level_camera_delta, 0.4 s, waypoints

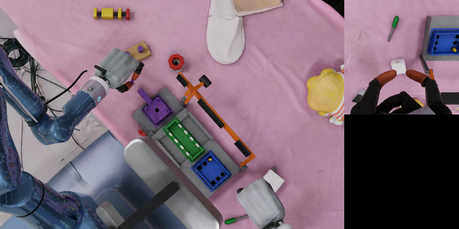R 204 1236 -32, 21 96 17, -65 1 76, 18, tips 28 106 111, 23 121 137, 4 69 73, -14 77 68, -33 79 67. L -109 1285 287, 21 97 -15, 54 2 84, 7, tips -19 99 107, -2 108 144, 7 71 81, 25 77 72, 45 80 77. Camera 1374, 0 99 15, 100 0 0

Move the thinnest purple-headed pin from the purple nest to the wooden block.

R500500500500500500506t500500499r500500500 L458510541499483500493t500500500l500500500
